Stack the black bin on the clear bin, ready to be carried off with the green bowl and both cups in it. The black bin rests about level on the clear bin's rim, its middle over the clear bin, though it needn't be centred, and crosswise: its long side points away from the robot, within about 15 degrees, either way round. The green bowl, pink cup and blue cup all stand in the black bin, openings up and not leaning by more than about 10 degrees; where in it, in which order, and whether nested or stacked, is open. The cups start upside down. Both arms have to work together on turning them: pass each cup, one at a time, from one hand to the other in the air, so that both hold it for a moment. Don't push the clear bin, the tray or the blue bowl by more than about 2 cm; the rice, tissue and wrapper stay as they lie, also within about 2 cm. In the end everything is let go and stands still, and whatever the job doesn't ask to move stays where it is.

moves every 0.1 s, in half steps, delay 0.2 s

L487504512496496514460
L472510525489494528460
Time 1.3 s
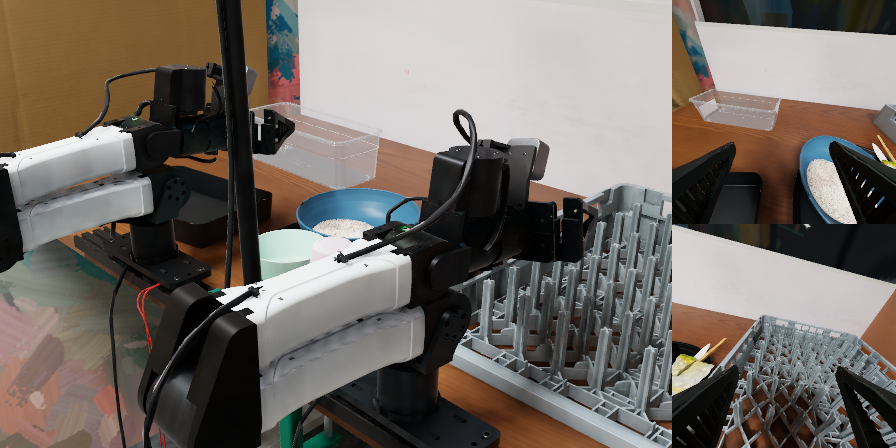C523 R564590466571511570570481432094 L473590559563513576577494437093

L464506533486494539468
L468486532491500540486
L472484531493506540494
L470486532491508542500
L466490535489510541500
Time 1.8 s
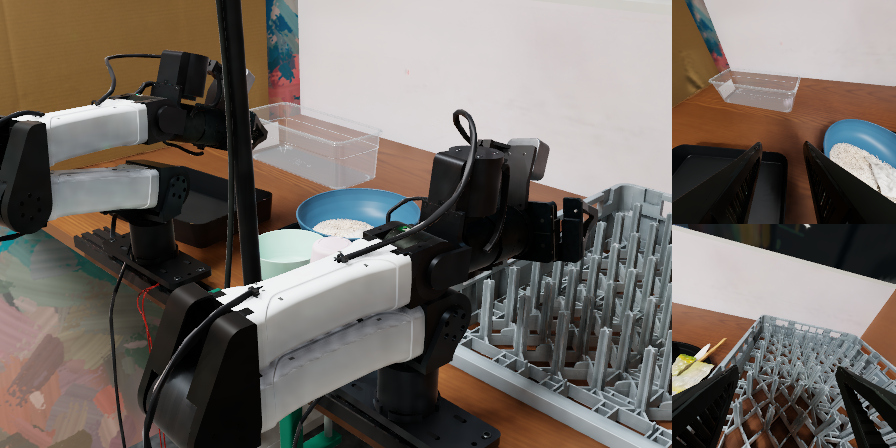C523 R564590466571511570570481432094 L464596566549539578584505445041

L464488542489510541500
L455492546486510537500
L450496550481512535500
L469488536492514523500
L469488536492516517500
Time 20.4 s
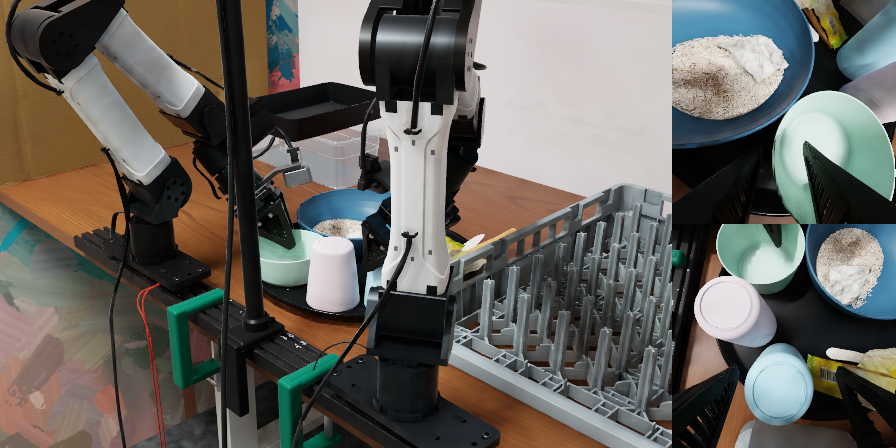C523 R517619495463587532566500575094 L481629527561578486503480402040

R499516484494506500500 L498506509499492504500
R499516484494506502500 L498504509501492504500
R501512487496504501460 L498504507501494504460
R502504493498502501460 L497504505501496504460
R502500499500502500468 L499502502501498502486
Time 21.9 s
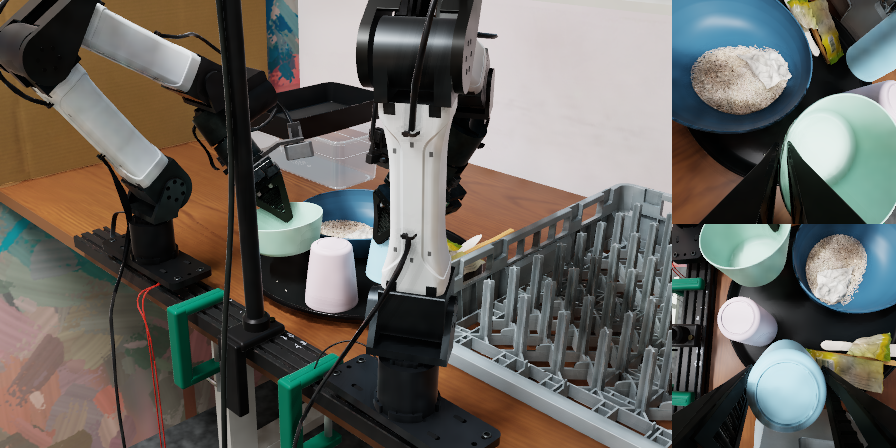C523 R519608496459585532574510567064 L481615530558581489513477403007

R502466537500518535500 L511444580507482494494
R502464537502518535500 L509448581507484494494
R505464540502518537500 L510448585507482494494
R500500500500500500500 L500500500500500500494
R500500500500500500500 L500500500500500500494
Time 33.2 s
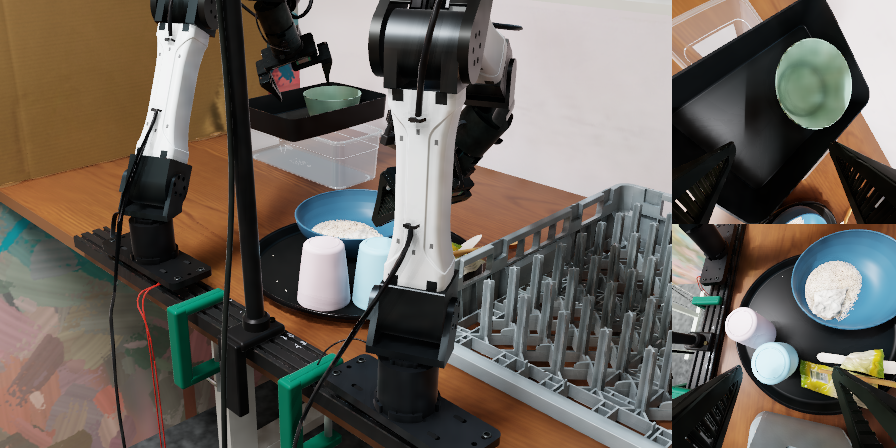C523 R519607499448580528566517573090 L484592627528588539595468504093

R500510473510470478500 L544476408483506463500
R497512474510470478500 L546480406483506463500
R495512474510470478500 L544480406483506463500
R491516484510476483500 L544476406483506463500
R488520493509480487500 L541476403481506464500
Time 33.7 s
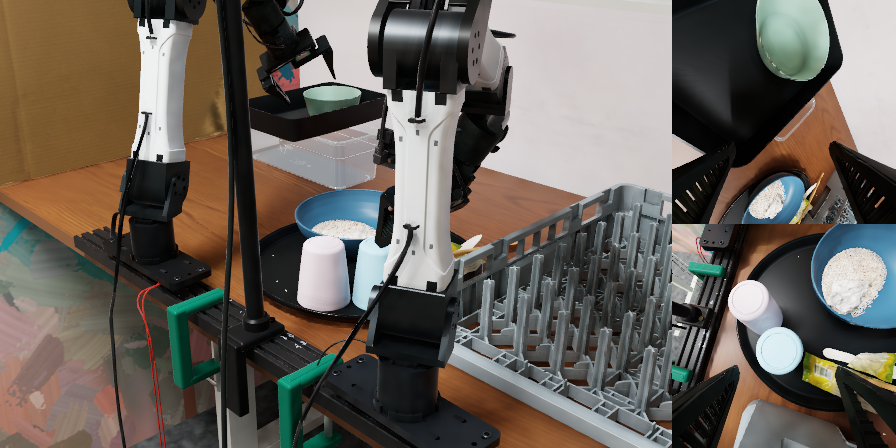C523 R519611493452585521554509584093 L489588609547583530585448507093

R484522496507486490500 L539478405481508464500
R483524499504490493500 L539478405479508464500
R481528499503494495500 L539478403479508462500
R482530501 L539480403479506464500
R481534499 L538478402479506464500
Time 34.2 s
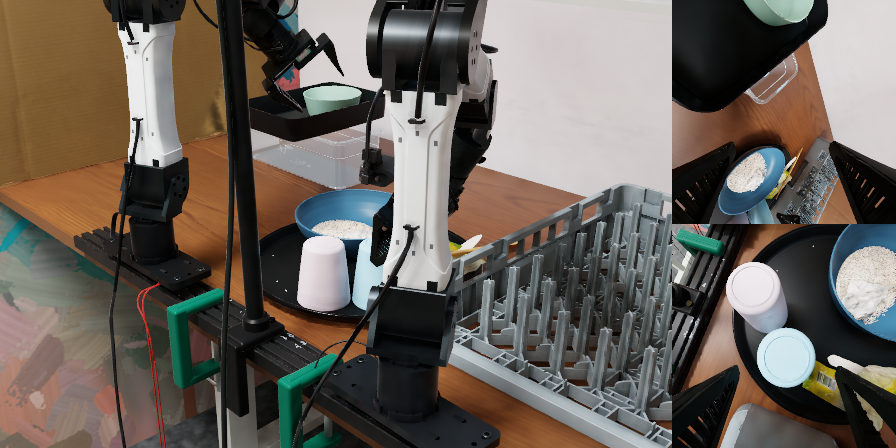C523 R517617494455587522546501589093 L494585593564574522574433511093

R481536499 L538480400477508465500
R481536499 L532482403476508467500
R486524496 L532484401475508465500
R491512492 L531484399475506465500
R496504495 L529484400474508468500
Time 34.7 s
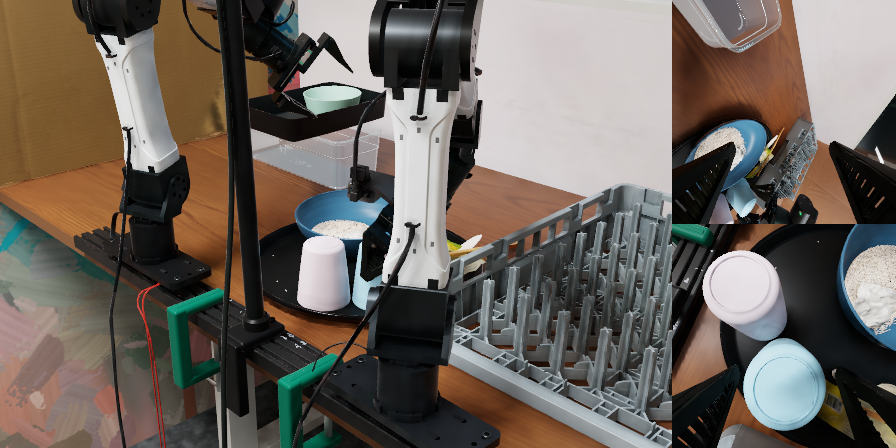C523 R513623495456587522545501589093 L500581576578560515558420515093

R498504494 L527486400470508469500
R496504495 L528488402470508469500
R496504495 L525492405471506473500
R497502497 L515496431474504483500
L510500443475504486500
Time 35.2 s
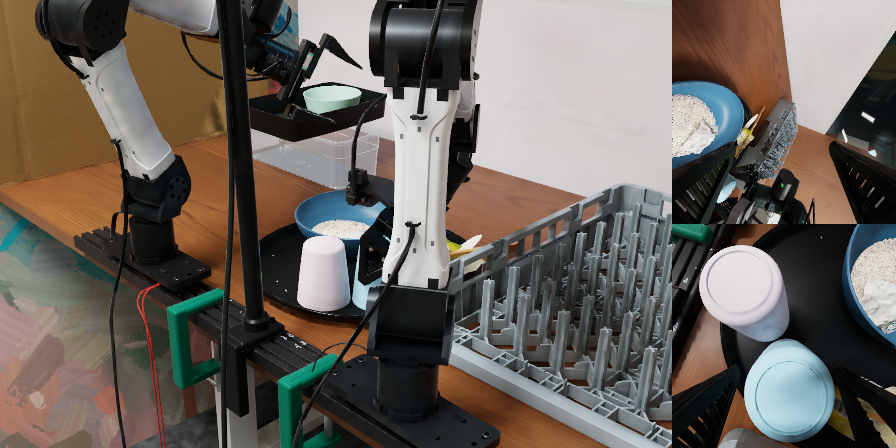C523 R513623495456587521546502589093 L505578561589544508542412520093

L513502451480504487500
L512502449482506487500
L509502454485506490500
L507504460485504492500
L507504467488504493500
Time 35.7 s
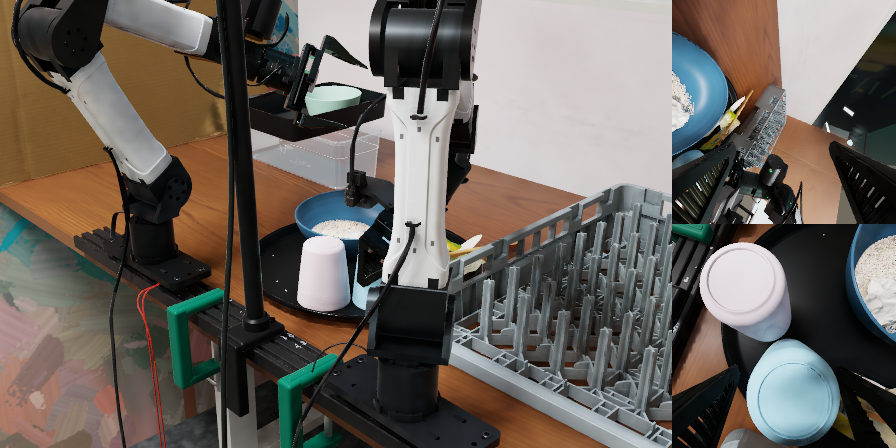C523 R513624494456587520546502589093 L507576551594535504532409528093

L504504472490502495500
L505506474491502496500
L505506476493502496500
L505506480493502496500
R500498500500500500460 L502508485
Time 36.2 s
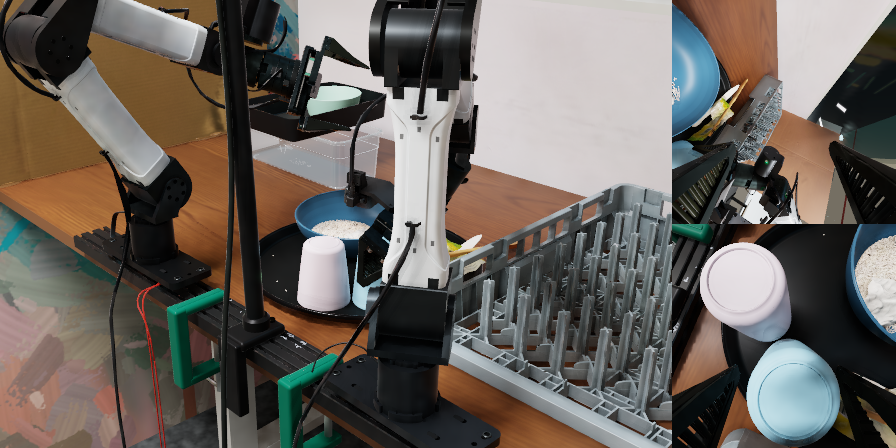C523 R513624494456587520546502589093 L509575546596529500528409531093

R500498500500500500460 L501508489
R501498502500500500469 L502508491
R500498500500500500475 L502508493
R500498500500500500475 L502508491
R501498502500500500475 L500508492
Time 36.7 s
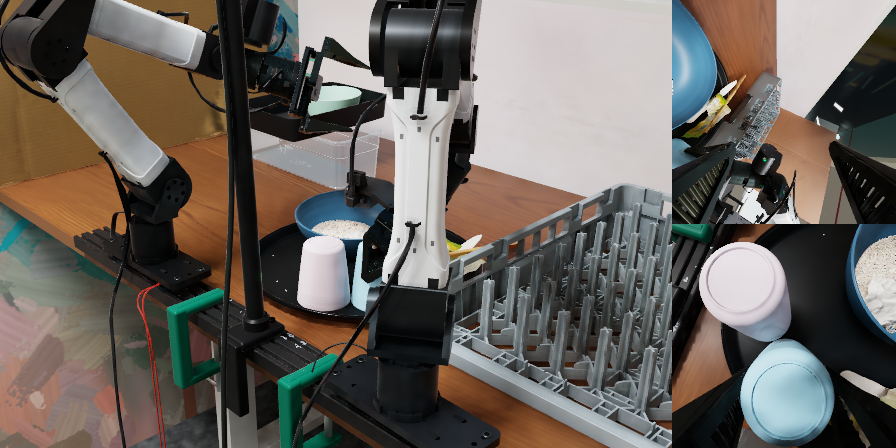C523 R513624494456587520546502589066 L509575545596528500526410534093

L501506496
hold
hold
hold
hold
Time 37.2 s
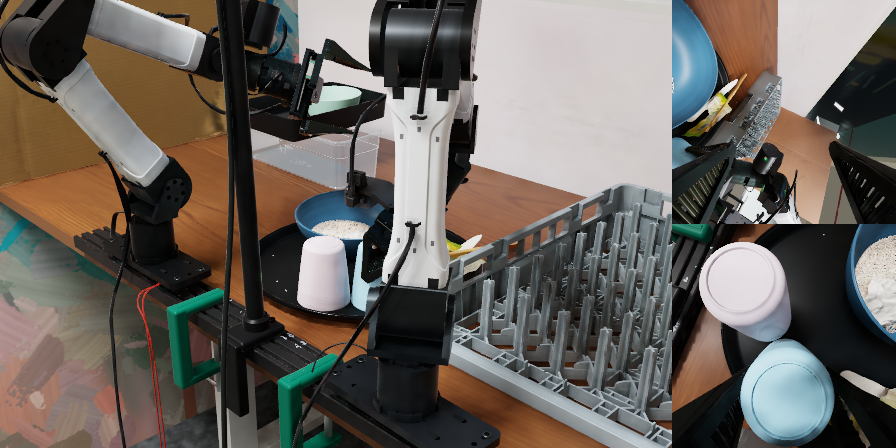C523 R513624494456587520546502589066 L509576544596528499527410534093

R501494502
R502488501
R503482503
R504476507
R505468511506500498490
R509462516510500499490
R507468517510500499490
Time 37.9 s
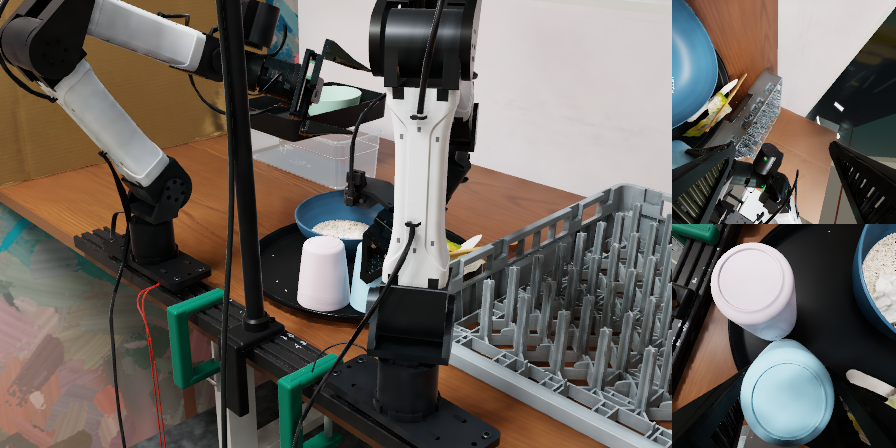C523 R513623493455588517546506589066 L509576544596528499527410534093

R507476517510500499490
R504482513508500500490
R504482513508498500490
R504482513508498500490
R506484513508500500490
R503486512506500500490
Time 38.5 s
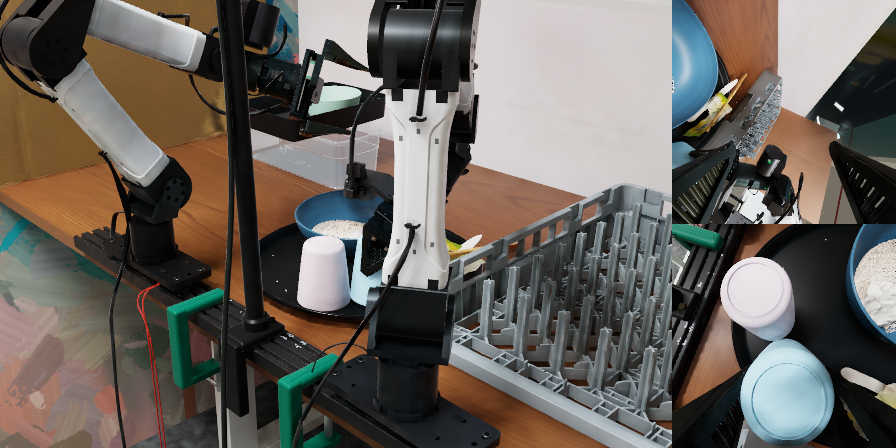C523 R513620493456588518546505589066 L509576544596528499527410534093

R502492506
R501494504
hold
hold
hold
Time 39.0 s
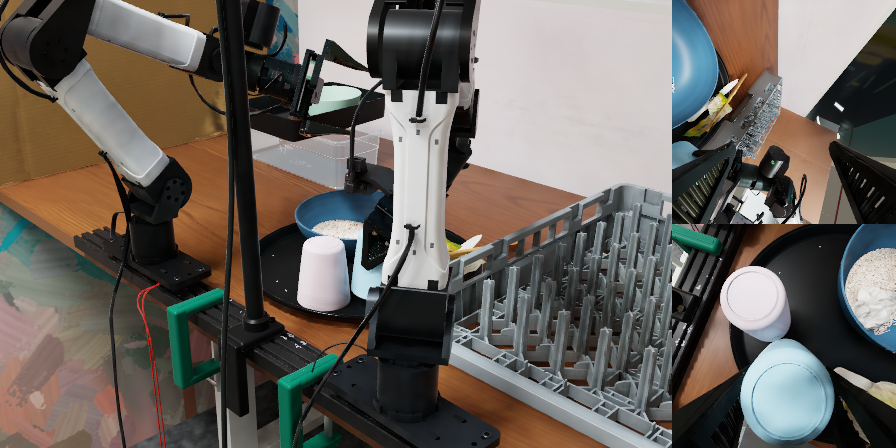C523 R513619494456587520546502589066 L509576544596528499527410534093

hold
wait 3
R506468505499502504490
R509436508498506509490
R512426528502514520490
R511436538503522530490
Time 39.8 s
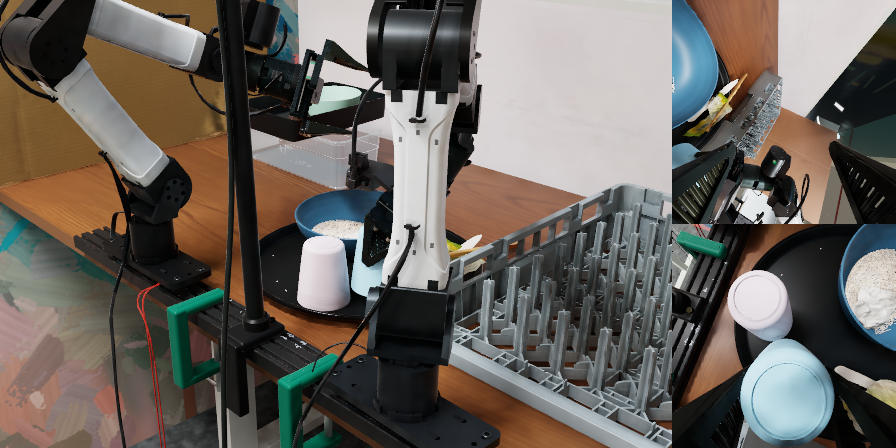C523 R514614494454587518547507588066 L509576544596528499527410534093

R509458537497526538490
R502476537490530545490
R500488535487530549490
R500488535486532552490
R500484537486532552490
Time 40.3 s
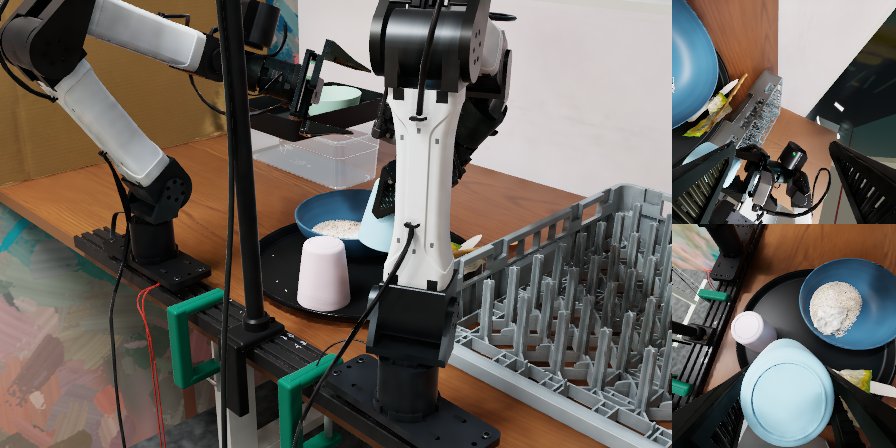C523 R517603501443577529557512581066 L509576544596528499527410534093

R501482539486532554490
R502482541486532554490
R502482541485532554490
R502482541485532554490
R503482539483532557490
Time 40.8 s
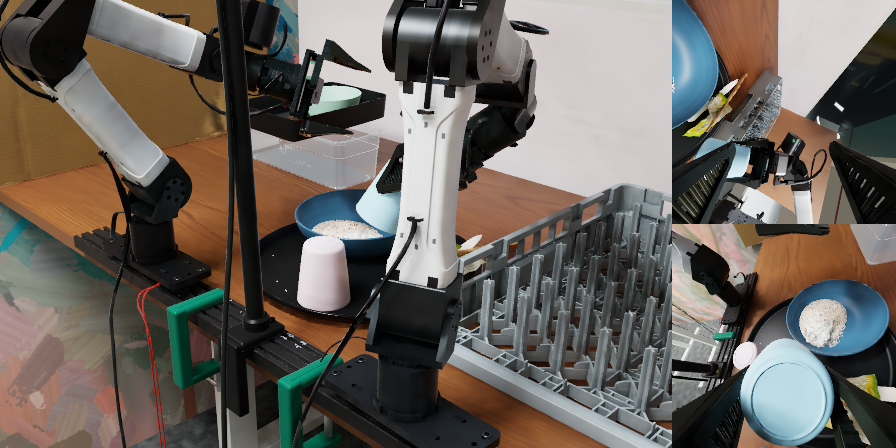C523 R519599509430560539566532568066 L509576544596528499527410534093

R504484534480532560490
R500492529475532564490
R498502521469532565490
R496506516464530569490
R498502513462530569490
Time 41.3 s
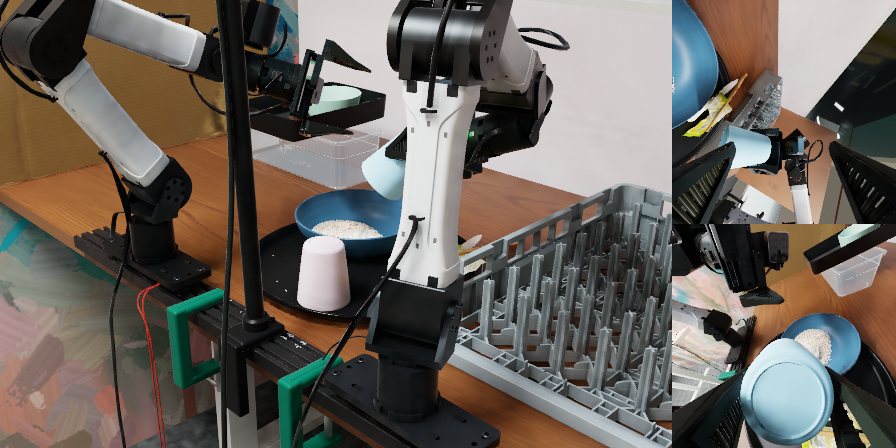C523 R523591520427538557568546558066 L509576544596528499527410534093

R498498513460528572490
R498498513457528573490
R498502515453528576490
R499510519451528577490
R503524526449530577490
